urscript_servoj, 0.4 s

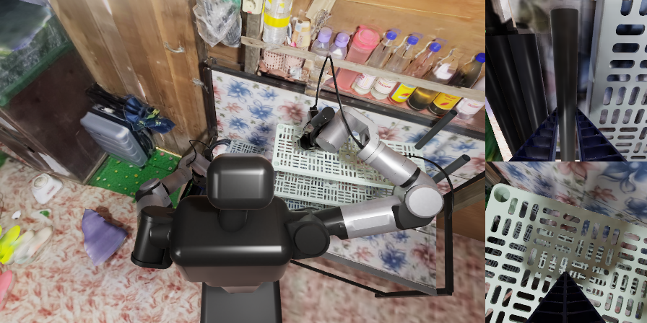R joints 47 -112 -88 -128 -109 81 -46, 330 -283 496, 42 6 -90, 13 -99 0, 0. L joints -45 28 -51 -66 47 74 67, 359 162 17, 0 0 -100, -32 -95 0, 24. Camera -185 -26 1353, 47 -1 -88, -2 -100 0
servoj([0.8251, -1.9544, -1.5307, -2.2381, -1.9013, 1.4220, -0.8055]) # right
rq_move(255) # right
servoj([-0.7871, 0.4886, -0.8972, -1.1449, 0.8225, 1.2973, 1.1737]) # left
rq_move(197) # left

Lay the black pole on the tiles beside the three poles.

servoj([0.8308, -1.9579, -1.5251, -2.2384, -1.9028, 1.4240, -0.8056]) # right
servoj([-0.7880, 0.4831, -0.8993, -1.1310, 0.8220, 1.2895, 1.1784]) # left
rq_move(160) # left
